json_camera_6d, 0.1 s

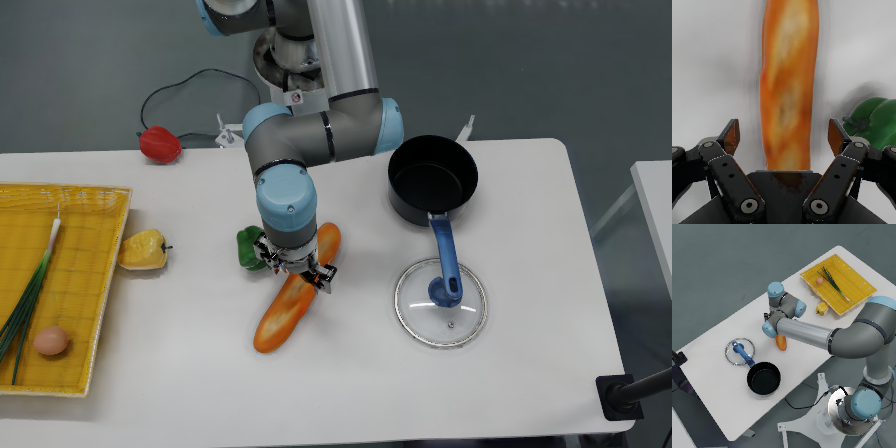R -66 97 993, 0 45 89, -88 -42 21, 79. Camera 1009, 0 -45 -89
{"arm": {"position": [-0.066, 0.097, 0.993], "rotation": [-0.469, 0.788, -0.399, -0.883, -0.421, 0.207], "gripper": 0.079}}

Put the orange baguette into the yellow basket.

{"arm": {"position": [-0.067, 0.106, 1.014], "rotation": [-0.468, 0.789, -0.399, -0.884, -0.420, 0.207], "gripper": 0.078}}
